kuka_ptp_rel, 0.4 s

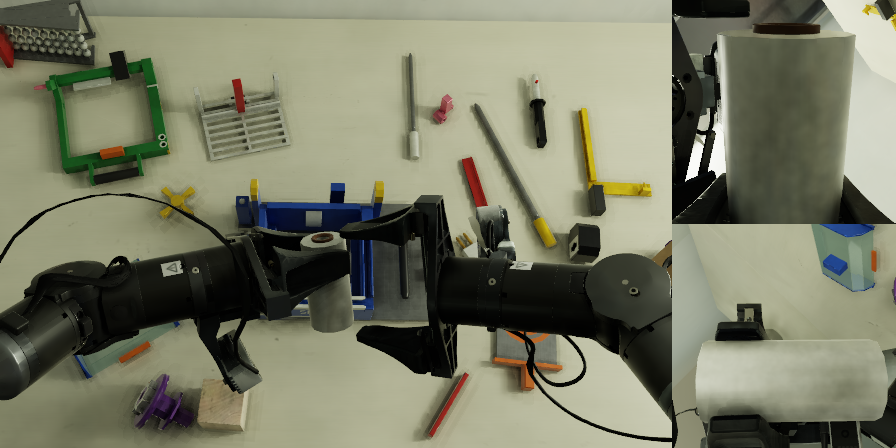R joints 22 70 -43 75 51 32, 214 -45 260, 21 88 -42, -71 -16 -68, 99. L joints -32 82 -37 64 -50 89, 239 -10 259, 29 -94 -15, 63 31 -71, 40. Camera 3 2 849, 42 -3 -91, 0 -100 4

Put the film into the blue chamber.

R: PTP_REL {A1 -3.11, A2 -1.64, A3 -0.26, A4 -1.74, A5 3.25, A6 1.09}
R: GRIP(99.8)
L: GRIP(0.0)
